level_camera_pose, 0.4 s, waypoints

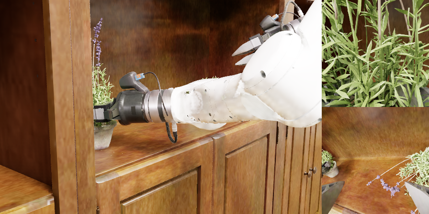R 230 95 1188, -90 42 10, 27 37 89, 87. L -171 198 950, -94 12 33, 33 -1 94, 50. Camera 284, 0 19 98, 100 0 0
R558524547410542510527537589087 L457550487406512533533499594050

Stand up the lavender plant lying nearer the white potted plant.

L461547486406512533533499594087
